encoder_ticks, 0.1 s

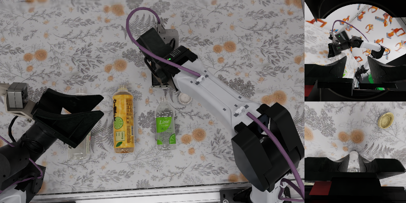R joints 35 123 91 -43 11 34, 372 -75 26, 32 -2 -95, -2 -100 2, 31. L joints -20 69 16 73 30 -66, 263 93 262, 59 -75 29, -58 -15 80, 75. Camera 166 -17 777, 18 -2 -98, -7 -100 1
2441,3443,3086,1559,2172,2431,31,1825,2831,2228,2879,2391,1299,75

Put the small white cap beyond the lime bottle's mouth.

2441,3443,3086,1559,2172,2431,53,1825,2831,2228,2879,2391,1299,76
